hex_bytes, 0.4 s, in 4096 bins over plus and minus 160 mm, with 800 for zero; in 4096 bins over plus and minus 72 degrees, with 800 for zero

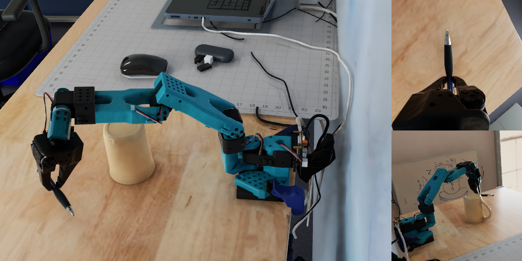R -267 536 539, -32 95 -6, -78 -30 -55, 8. Camera 596, -4 63 77, 100 7 0

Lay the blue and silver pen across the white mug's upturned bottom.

7136DC65F80E7DB982FFF
